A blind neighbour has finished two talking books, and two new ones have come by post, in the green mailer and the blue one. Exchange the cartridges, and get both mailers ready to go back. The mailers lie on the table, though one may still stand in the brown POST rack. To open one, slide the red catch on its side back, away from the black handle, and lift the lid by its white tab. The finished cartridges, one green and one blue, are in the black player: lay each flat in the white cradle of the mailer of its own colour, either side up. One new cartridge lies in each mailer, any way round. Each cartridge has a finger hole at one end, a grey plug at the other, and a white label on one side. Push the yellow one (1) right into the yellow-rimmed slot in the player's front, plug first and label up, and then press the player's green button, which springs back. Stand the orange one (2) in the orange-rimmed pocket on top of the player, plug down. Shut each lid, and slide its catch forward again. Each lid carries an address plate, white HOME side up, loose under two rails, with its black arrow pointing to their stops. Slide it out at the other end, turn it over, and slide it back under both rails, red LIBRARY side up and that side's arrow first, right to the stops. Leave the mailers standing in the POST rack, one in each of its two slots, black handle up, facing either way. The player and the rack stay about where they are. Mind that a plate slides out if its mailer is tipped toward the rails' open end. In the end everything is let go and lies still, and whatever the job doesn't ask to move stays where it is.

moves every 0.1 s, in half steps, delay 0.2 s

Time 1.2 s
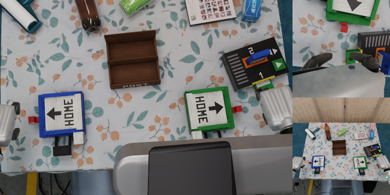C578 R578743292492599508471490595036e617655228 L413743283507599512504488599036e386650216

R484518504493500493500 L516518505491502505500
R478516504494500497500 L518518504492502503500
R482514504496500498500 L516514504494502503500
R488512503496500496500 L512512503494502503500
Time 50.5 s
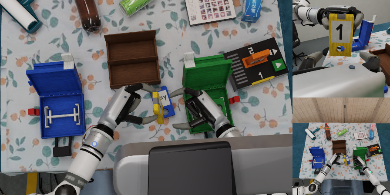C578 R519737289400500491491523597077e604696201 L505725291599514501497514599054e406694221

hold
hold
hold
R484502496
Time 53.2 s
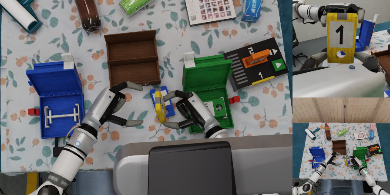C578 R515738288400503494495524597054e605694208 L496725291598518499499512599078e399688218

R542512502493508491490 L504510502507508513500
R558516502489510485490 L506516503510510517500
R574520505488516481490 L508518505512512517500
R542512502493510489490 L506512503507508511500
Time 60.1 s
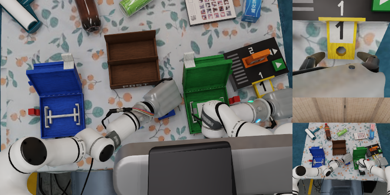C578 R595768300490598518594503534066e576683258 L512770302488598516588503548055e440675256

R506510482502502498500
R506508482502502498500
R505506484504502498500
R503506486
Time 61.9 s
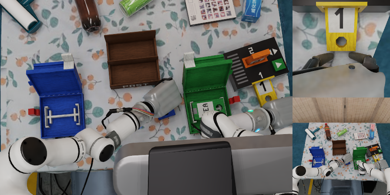C578 R596769296493597523595499532031e577686256 L512769302488598516588503548055e440674257

R488496521 L494476503500498500490
R488496525 L476486494498490500490
R488498525 L461490488498482500490
R488500521 L444494481496476500490
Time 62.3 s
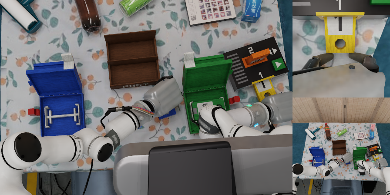C578 R596768300494597523595499532031e574685257 L512763301488598516587503549055e439668258

R488502519 L432494477496472500490
R493502515 L435494482498472500490
R493502509 L435494482498472500490
R493502505 L432494477496472500490
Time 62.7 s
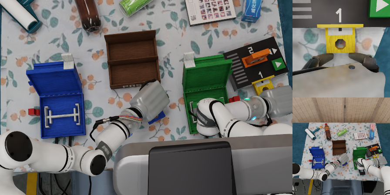C578 R594768304494597523595499531031e571685258 L499761297486598511576503565055e434665258

R494502503 L436494480496474500490
R497500494 L438494480498474502490
R500498484 L432494477498472502490
R506498480 L436496480496474500490
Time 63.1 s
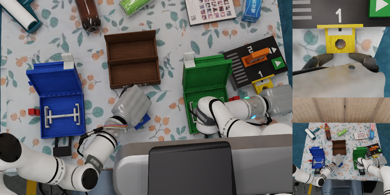C578 R594768304494597523595499531031e571685258 L488760293485599507565505576055e430665257

R507492487 L435494482496472500490
R505488492 L434492480496470500490
R502488496 L440494480498474500490
R503474494 L439494488498472502490
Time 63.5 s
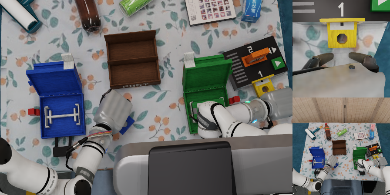C578 R594767301493597523595499532031e574684258 L475759288484599501549507587055e425667255

R503456494 L431496489496466502490
R504464496 L450496495498474500490
R505480507502500502500 L451496503498472502490
R505488513 L443496509498466502490
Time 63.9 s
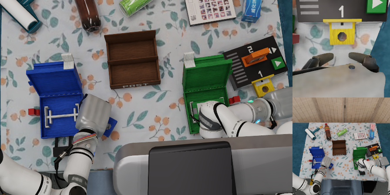C578 R595760301493597523595499532031e577680259 L463758285483598495530510595055e421668253

R510492539503496506470 L437498512498462504490
R514496562507492511470 L440500516498464504490
R513496551507492507500 L460500514500474502490
R514496547506494505500 L461500512498476504490
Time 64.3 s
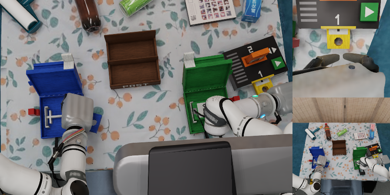C578 R596758306489596525594501534003e579677259 L451757287482598489507512599055e420669253

R511500549505494507500 L459500512498474504490
R513494551507494507500 L461500512500476502490
R505498529504496504500 L479498508500486500490
R508498523502496504500 L484500504498488500490
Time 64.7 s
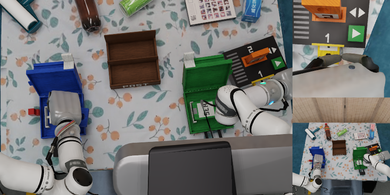C578 R599757317484595529592503539000e581675260 L443758289482597485489513598055e419669252

R506500525 L481500508500488502490
R508498525504498502500 L481498508500488502490
R502500520504498504500 L487498507500490500490
R502502516 L489500505500494500490
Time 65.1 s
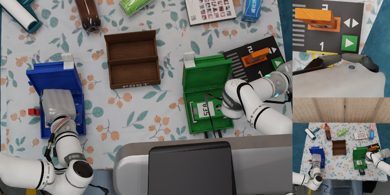C578 R600757322482594530591505542000e582674260 L439758290482597482480514597055e419669252

R507500515502498502500 L489500505500494500490
R503500514 L487500505500494500490
R503500514502498502500 L487500505500492500490
R503500512 L490500503500494500490
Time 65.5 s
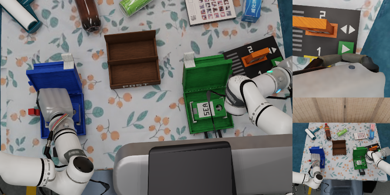C578 R601757326480593531590505543000e582674260 L437758291483597481475514596055e419669252

R499500508 L496500502
hold
hold
hold
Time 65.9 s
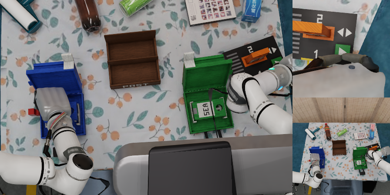C578 R602756327479593531590505544000e582674260 L435758291483597481473514595055e419669252

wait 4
R500512502500498500500
R497520506500496500500
R497522506
R502514504
R500510502
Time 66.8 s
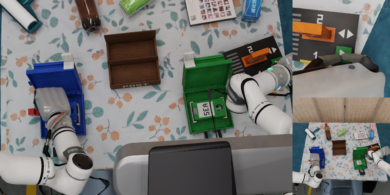C578 R601759328478592531589506545000e581675260 L435758291483597481472514595055e419669252

R500510502
R500512502
R500512502
R500514500
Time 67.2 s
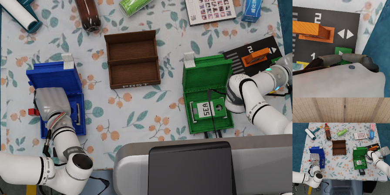C578 R601762329478592531589506545000e579678260 L435758291483597481472514595055e419669252

R500510500
R498508498
R498508496
R498508496
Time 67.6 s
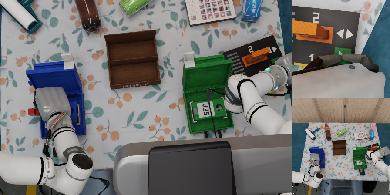C578 R601763329479593532589505545000e578679260 L435758291483597481472514595055e419669252

R498508496
R498508496
R498508496
R498508496
R498508496
R496480496500496504500 L503512490
R492450495500494504500 L506524480500504502490
R482442498498482498522 L504522480
R474450502497470492522 L501512490
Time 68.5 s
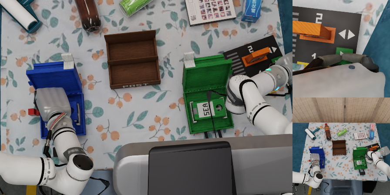C578 R600759329476592531588507548000e581675260 L436760290483597481473514595055e419670252

R468460501495464491513 L494512503
R468462503495464489505 L489516505
R468462503497464490500 L493516505
R464464503497464492500 L499514506
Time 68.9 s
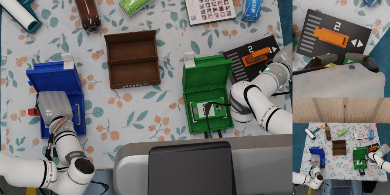C578 R593750329475594523576504564015e588667260 L435762290482597481474514595055e420672251

R462466502497466492500 L502508502500502500533
R458466502497466490500 L502504498500502500533
R448468501497464490500 L502504496500500500522
R442470500499462492500 L502504496498500500506
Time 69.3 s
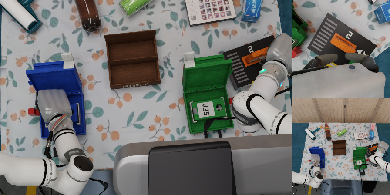C578 R584743330477596513555502583015e591659259 L434763291482597482474513596073e420673251

R438474498499464492500 L504476502
R436476496501466490500 L509450509
R454484496501478494500 L509456513
R460488496501480494500 L511456515505506494460
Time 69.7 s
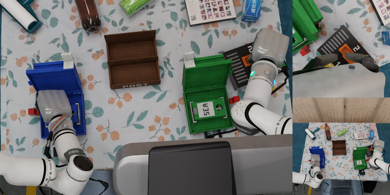C578 R573738330480598508535500594015e591654259 L435761291482596480474515595076e419671251

R454484496501476492500 L512444519505514490460
R450484495501476494500 L512442523505514490467
R454484496501478494500 L512444523505516490485
R454486496499478492500 L514440525505520486495
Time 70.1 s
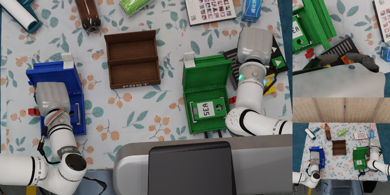C578 R563735329484599505519498598015e590651260 L437750295485598484480513597036e415662252

R448484497499476494500 L513434527505522486500
R450484497501476494500 L513436533507520487500
R452484495501476494500 L516440540507520487500
R450484495501476494500 L514440540507520489500
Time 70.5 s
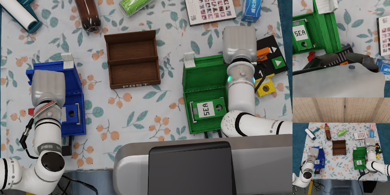C578 R553732329488599502503498600015e588648262 L440738300492599489495510599024e407649247

R470490497500486496500 L510462525505512492500
R470492497500486496500 L507478537504506496500
R460488496501480494500 L511484555504506496500
R452486495501478494500 L512476565506506497500
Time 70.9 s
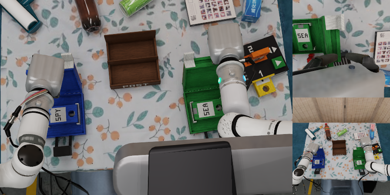C578 R545729328491600501489498599015e586645262 L442729307498600494506506600024e403640242

R470490495500484496500 L510484543504506498500
R476492496500488496500 L509490535
R478492498500488496500 L509494533502502498500
R476494498498488498500 L507496531
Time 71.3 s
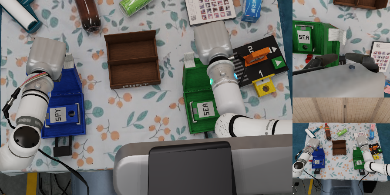C578 R538727327495600501477498597015e584643263 L443726317499600497510503599024e404639243

R482494498498492496500 L508498525502502498500
R488494499500494498500 L506498521
R490496499500494498500 L507500515
R494498499 L507500515502502500500
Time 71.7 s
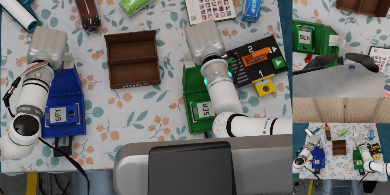C578 R533725327497600500470499595015e583641263 L444724323500600499510501599024e406639245

R492498499500496498500 L505500513
R492496499500494498500 L505500513
R492496499 L505500513
R496496502 L503502506
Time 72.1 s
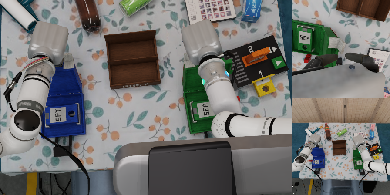C578 R531725327498600499466500594015e582641263 L445724326500600500511500599024e407640246

hold
hold
hold
hold
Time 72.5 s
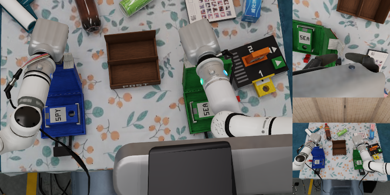C578 R530724327498600500465500594015e582640263 L445724328500600500511500599024e407640246

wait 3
R502514502 L500514498
R504528504 L500526498
R504538500 L498534496
R502538496 L496532498
R501534494 L498534498
R502532496 L498532498
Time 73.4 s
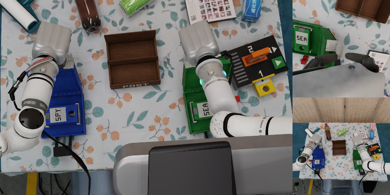C578 R530730327499600500465500594015e582645264 L446730327500600500512500599024e407645247

R505508470510498503500 L501508472510504499500
R509486443519492508500 L501484446520508496500
R508482436519490508500 L504476440522510496500
R512488435517492508500 L504480440522508496500
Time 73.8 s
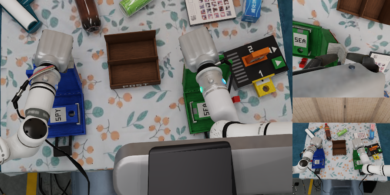C578 R531732324497600505463494593015e584650263 L446733323501600504514496599024e404650245

R509492429519492512500 L504486434522508496500
R508496432517492512500 L506494434520508496500
R508504432517490510500 L506502434521510494500
R509510431519486512500 L509508431521514494500
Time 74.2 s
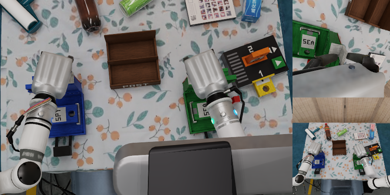C578 R533729310490598519458479588015e592659258 L447729310504598520521479596024e395658234

R506514434515488511500 L506510436518514496500
R506520438515484509500 L510516441517518494500
R502524436515478511500 L510526439517522494500
R505524448510482505500 L507526450512518499500
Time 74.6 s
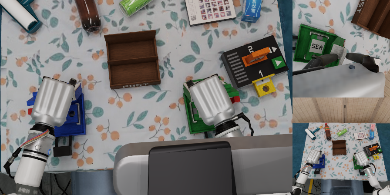C578 R534731297480593530452464580015e598670251 L450730297512593534529465589024e390667222

R502530454506482503500 L508532455506518501500
R499540450504478502500 L511538453502522500500
R501544450502478500500 L509542453502522502500
R500546458500480500500 L508546459502520500500
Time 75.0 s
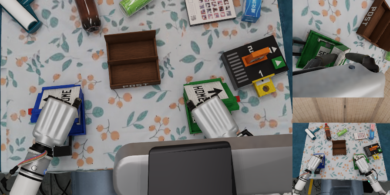C578 R534737286471590532442457569015e600676246 L452737287519591537540458581024e389672215

R500554460500482500500 L508554461502520500500
R499554464500484500500 L507554465500518502500
R499556470500486500500 L507556473500514502500
R498562474502488500500 L506560476502510500500
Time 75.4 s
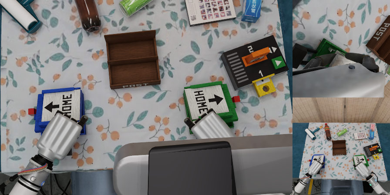C578 R534747278467590527433457560015e599682243 L454747278524591534552458574024e390676214

R498540482502494500500 L505536486502506500500
R497532488500496500500 L503532490500504500500
R499540490 L503540492500504498500
R494528475e497526472 L512528477
